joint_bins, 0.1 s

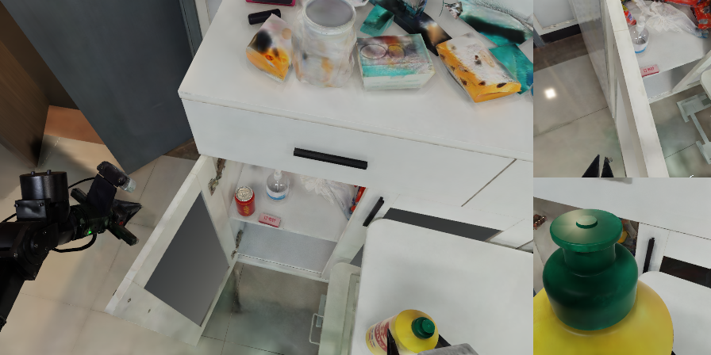R joints 21 27 31 -20 2 -1, 249 -219 196, 90 31 -32, 32 -95 1, 61. L joints 11 84 73 -39 27 30, 399 304 164, 62 -32 -71, -46 -89 0, 0. Camera 153 -10 788, 50 9 -86, 17 -99 0

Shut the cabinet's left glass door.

128 128 128 128 128 128 131 129 129 120 136 129 130 0
